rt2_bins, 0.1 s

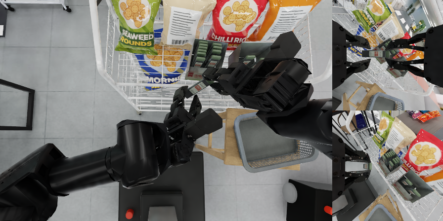R 446 -144 149, 29 24 -93, -61 -70 -37, 28. L 424 -97 92, 73 -31 -61, -61 -70 -36, 42. Camera 300 6 697, 11 -3 -99, -2 -100 3

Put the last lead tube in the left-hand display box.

0 128 128 128 128 128 128 203 126 128 129 127 130 127 137
